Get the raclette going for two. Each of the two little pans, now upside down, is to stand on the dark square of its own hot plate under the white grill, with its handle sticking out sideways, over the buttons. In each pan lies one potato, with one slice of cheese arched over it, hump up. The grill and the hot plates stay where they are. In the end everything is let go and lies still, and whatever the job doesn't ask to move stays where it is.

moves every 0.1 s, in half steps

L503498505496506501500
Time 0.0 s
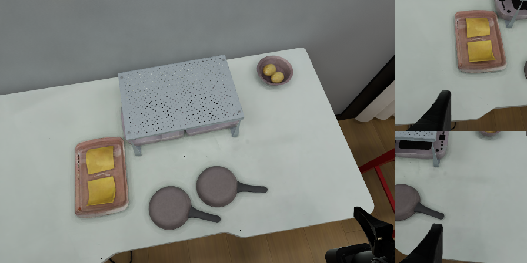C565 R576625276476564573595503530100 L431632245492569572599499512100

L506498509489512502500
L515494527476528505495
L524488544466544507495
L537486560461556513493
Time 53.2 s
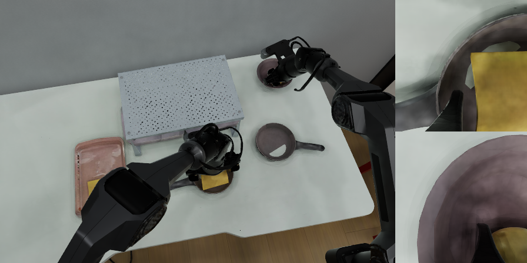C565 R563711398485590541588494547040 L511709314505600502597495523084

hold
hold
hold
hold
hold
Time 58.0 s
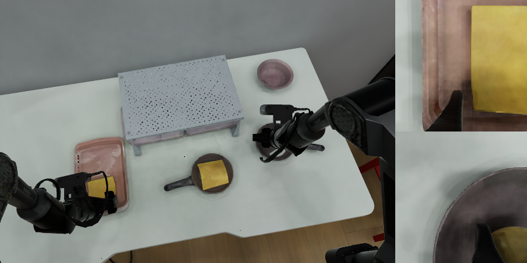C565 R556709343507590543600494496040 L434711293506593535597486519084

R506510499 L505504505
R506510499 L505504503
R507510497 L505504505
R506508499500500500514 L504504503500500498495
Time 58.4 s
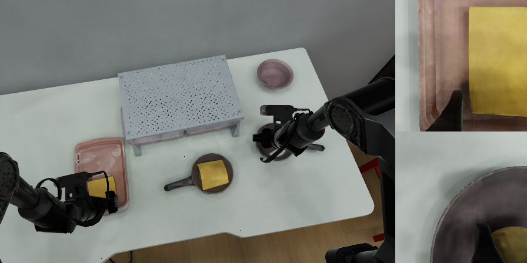C565 R557710343508590542600493496042 L434712294506593535597486519083

R504504499500500500514 L502504502500500498495
R502502498500500500509 L502502500500500498491
L500500500500500500491
L500500500500500500491
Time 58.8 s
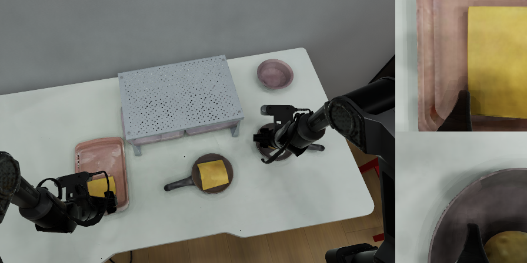C565 R557710343507590543600494496053 L434712294507593535597486519075

L500500500500500500491
L500500500500500500495
L500500500500500500495
L500500500500500500495
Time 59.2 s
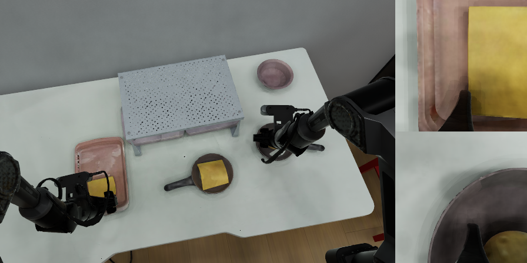C565 R557710343507590543600493496053 L434712294507593535597486519074

L500500500500500500505
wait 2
R500486498 L500486500
R500470498 L500472500
R497432495499500504500 L504434501
R491402494498502508500 L510404502498498500500
R465392471496516532507 L542390513497482493500
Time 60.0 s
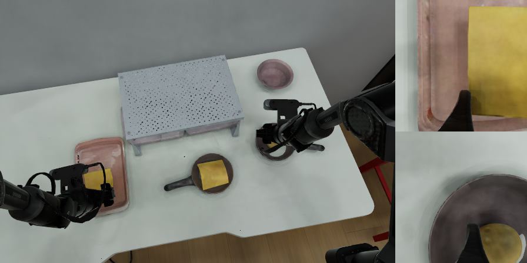C565 R557700342507590543600495495054 L435701297506592538597485520074

R442396452491530555507 L570390526498466487500
R421404437485540573509 L589396532495450473500
R411410435482542580506 L594396541494438460500
R408410441476544581509 L590402539490434447500
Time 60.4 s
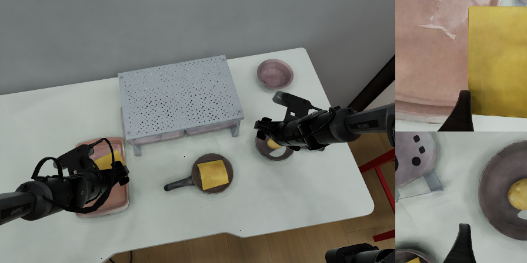C565 R547684334483591538592528473065 L449684304509592539586473544074

R407408447472544580506 L587408534487436442500
R404404452464540578509 L586412530484442436500
R401400456460536576507 L585414531481446433500
R397394465454530574510 L585412531479452431500
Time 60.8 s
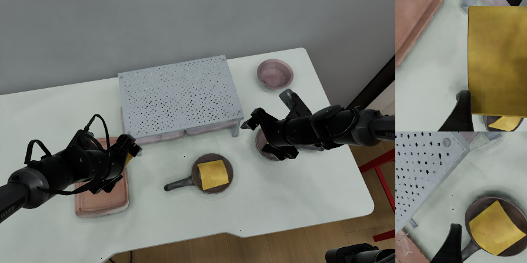C565 R534670327455585529564553444077 L462670311526589538554454571074

R393386476451528572507 L585410533478454426500
R385374491447522571510 L581408535479460424500
R384366501441518568508 L578406536477462422500
R385368505441508562511 L580406537477468422500
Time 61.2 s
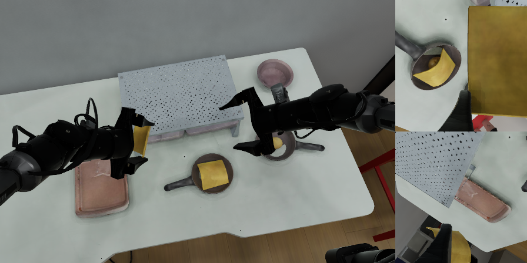C565 R517653327429569515533551421090 L474656318550578538515449585074

R390376508438500555507 L581408535473472419500
R414410503449496539505 L576420528473478423500
R437434500462492527500 L569426524474484427500
R462462494479492514500 L552444515480490445500
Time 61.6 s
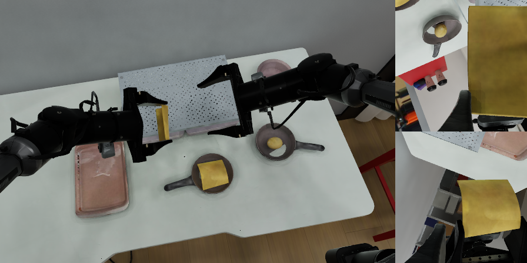C565 R505641330417555500522534409096 L485645323572559537485461591074

R479478494490494508500 L539456510486494458500
R489484492497494505500 L522472504493498476500
R491486492499494504500 L512482500496500487500
R491486492499494504500 L508486500500502492500
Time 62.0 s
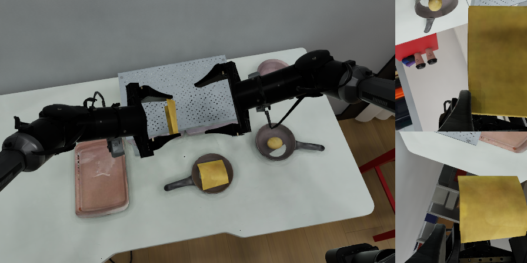C565 R504640330416555498523532408096 L488642325577553537478467592074

R491486494501496504500 L506488499499502494500
R493488494 L506488499499502494500
R495492497 L507488497499502494500
R496494499 L505490497
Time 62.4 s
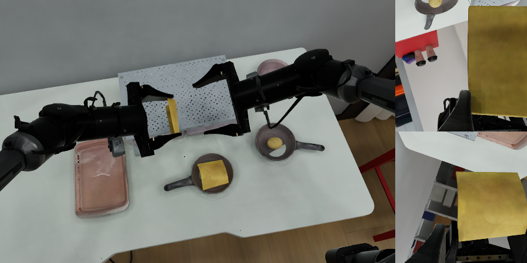C565 R503640329416554497524532408096 L489641324578551536478468592074

R498494502 L502494498
R498496502
R500496502
hold
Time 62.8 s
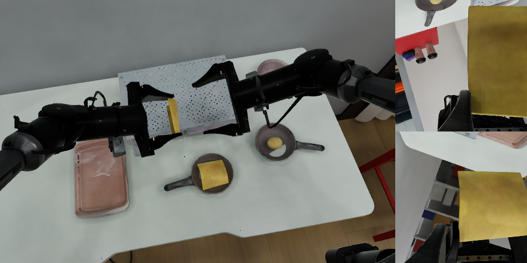C565 R503639329416553497524532408096 L489641324578551536478468592074

hold
hold
R490506500
R478512498
R454528497498502500500
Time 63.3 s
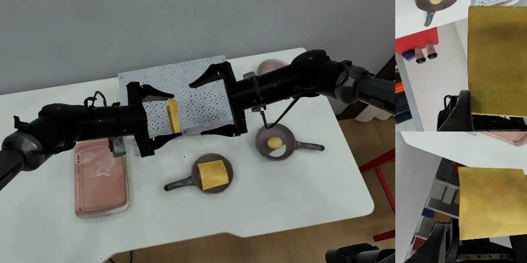C565 R500639328415553496524533409096 L489641324578551536478468592074

R437544500
R436548501
R442544503
R460532504
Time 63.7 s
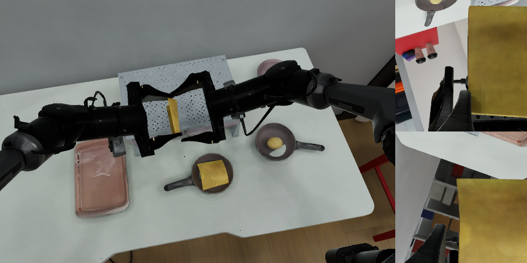C565 R490645327415553496524532408096 L489641324578551536478468592074

R472524507
R486516507
R494512507
R501510506
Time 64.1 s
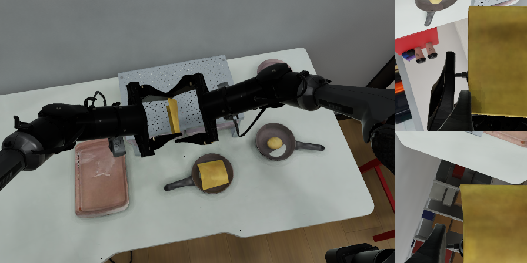C565 R488647327415553496524532408096 L489641324578551536478468592074

R501510504
R501510504
R501508504
R502506502498502500495
R500502500500502500495
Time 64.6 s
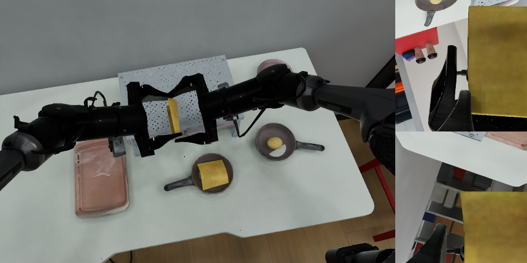C565 R488648328415553497523532408093 L489641324578551536478468592074

R500500500500500502491
R500502498500500500491
R500502498498500500491
R500502498498500500491
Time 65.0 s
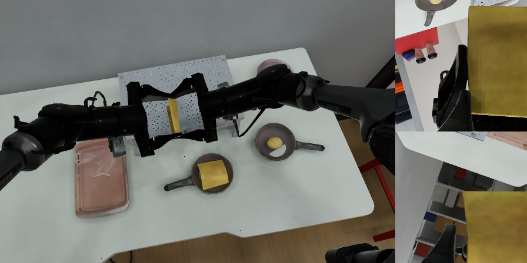C565 R487648328415553498523532408081 L489641324578550536478468592074

R502502498498500500491
R502502498498500500491
R502502498498500500491
R500500498498500500495
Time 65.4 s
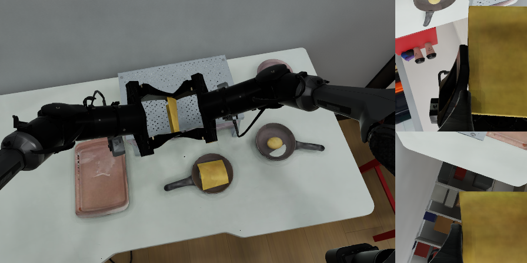C565 R487648328415553497523532408075 L489641325578550537477468592074

R500502498498500500495
R500500498500500500495
R500500498500500500505
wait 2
L500500498500500500522
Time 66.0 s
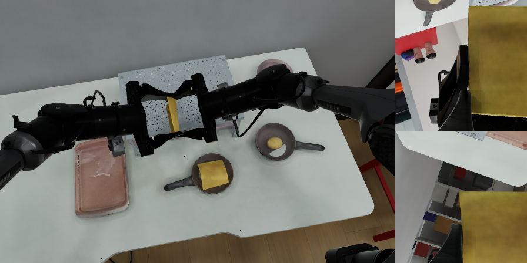C565 R487648328415553497523532408075 L489641325578550536478468592078

L500500498500500500522
L500500500500500500513
L500502500
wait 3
L487494495
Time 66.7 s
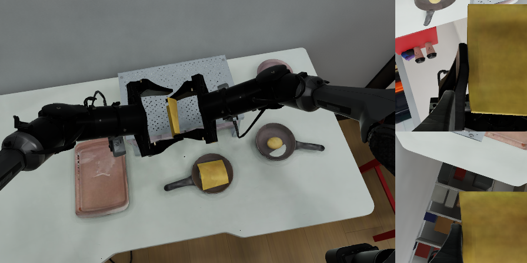C565 R488648328415553497523531408075 L489641324578550536478469592095

L474486489
R513500496509500496500 L442468472504504503500
R526500493516502493500 L417456459505510505500
R562508484533506478500 L435488460520532514495
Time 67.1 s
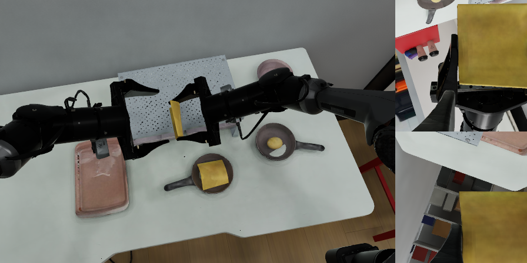C565 R490649326417556500524534409075 L480635320579550535481465592094

R592514480549508467500 L464526466531552520495
R618532479562506453500 L491554474542568527492
R632550482569500442500 L498564479545574528494
R636564493566494434500 L497566483547574528492
